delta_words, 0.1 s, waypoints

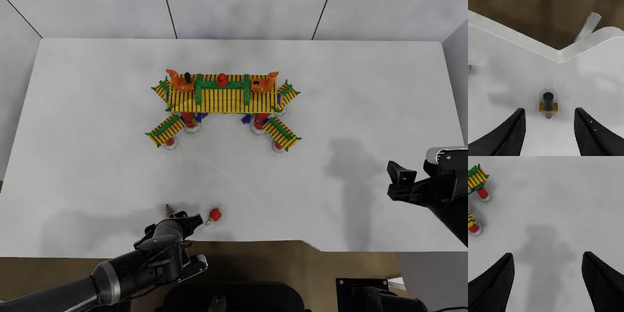R 319 517 138, -4 71 70, 100 0 6, 59. L -141 705 50, -15 94 32, -91 0 -42, 42. Camera 750, 0 96 29, 100 0 0

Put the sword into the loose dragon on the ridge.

R down 1 tipaway 0 open 1 L down 4 away 2 tipaway 0 open 1
